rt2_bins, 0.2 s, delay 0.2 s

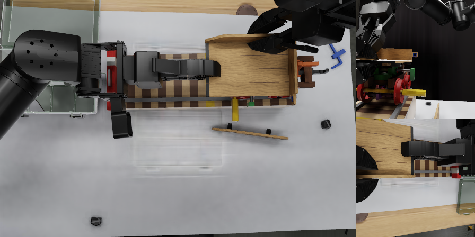R 469 -192 179, -1 40 -91, 100 0 -1, 14. L 421 -120 143, 0 -99 12, 1 -12 -99, 4. Camera 295 -1 699, 7 -10 -99, -1 -100 9

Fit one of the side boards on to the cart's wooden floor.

0 128 121 142 128 128 128 216 127 127 128 128 128 128 255
